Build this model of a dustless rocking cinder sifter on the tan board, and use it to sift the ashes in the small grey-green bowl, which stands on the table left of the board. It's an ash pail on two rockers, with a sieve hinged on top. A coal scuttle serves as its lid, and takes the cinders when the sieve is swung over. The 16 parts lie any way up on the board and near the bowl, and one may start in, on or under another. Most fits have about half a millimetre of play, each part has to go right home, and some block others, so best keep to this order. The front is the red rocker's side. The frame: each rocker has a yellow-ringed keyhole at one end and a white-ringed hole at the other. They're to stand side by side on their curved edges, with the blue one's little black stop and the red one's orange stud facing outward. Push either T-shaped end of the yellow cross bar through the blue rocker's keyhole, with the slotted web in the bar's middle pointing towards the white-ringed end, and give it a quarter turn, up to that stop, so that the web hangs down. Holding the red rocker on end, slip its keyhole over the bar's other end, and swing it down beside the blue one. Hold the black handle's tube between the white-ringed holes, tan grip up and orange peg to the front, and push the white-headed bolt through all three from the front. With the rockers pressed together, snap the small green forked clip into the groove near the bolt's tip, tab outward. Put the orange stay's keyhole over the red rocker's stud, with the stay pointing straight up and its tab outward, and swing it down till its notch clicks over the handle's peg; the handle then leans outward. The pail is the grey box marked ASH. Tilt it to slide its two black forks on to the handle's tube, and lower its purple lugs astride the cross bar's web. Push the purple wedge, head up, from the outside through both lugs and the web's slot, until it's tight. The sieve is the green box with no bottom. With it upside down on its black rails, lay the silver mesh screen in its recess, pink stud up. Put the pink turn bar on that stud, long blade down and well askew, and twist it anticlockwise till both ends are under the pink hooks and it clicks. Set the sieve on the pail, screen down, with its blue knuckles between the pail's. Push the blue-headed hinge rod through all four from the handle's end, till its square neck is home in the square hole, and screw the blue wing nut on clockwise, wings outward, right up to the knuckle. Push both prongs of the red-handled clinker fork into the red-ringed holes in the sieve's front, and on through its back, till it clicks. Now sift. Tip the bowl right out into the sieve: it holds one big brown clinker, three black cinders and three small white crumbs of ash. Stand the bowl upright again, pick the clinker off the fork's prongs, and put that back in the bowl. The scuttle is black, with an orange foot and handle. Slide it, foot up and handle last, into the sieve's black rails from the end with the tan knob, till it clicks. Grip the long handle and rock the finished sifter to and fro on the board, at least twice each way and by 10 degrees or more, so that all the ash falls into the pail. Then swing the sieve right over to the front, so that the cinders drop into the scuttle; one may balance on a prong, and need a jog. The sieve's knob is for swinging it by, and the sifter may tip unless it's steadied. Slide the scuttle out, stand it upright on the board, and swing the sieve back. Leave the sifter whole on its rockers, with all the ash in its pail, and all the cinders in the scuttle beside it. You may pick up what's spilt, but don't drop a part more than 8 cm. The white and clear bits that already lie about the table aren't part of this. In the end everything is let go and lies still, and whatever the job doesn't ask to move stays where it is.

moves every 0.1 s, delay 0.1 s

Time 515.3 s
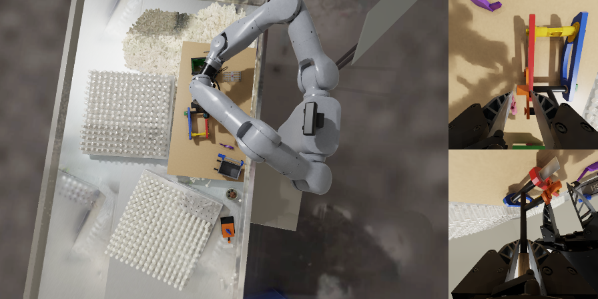C586 R462742331447520418575465443012e558683397 L479758321504600495400504493032e527665269

L506460508517491492500
L506458510526485489500
L505459514532482487500
L498455512534480489500e498485444
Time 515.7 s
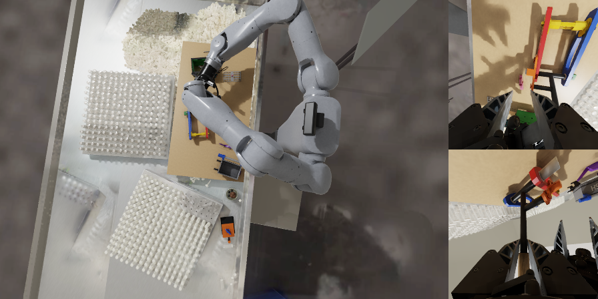C586 R462742331447520418575465443012e558683397 L481743326515596525404520481032e526659256

L492450513533478491500e504486448
L482446506530476494500
L477442504531475494500
L471440496530474496500
